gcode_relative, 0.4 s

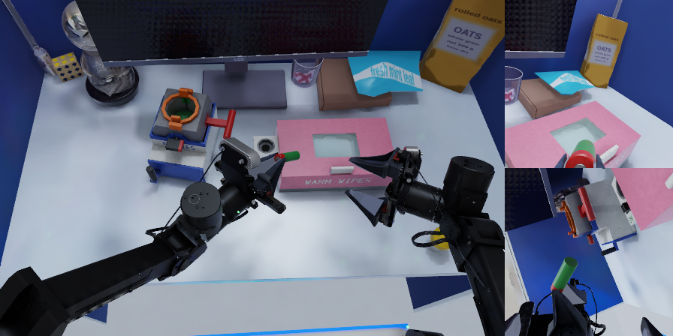R 312 -201 212, 54 78 -30, -41 -7 -91, 78. L 347 -60 227, 67 -74 -1, -71 -64 30, 17. Camera 7 20 851, 46 -5 -89, -6 -100 2

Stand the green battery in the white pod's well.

T1 G91 G1 X-21.3 Y-39.4 Z-19.9 A-15.6 B-3.1 C1.5 S77.9
T2 G91 G1 X34.6 Y1.0 Z-18.7 A11.8 B9.2 C6.7 S3.3
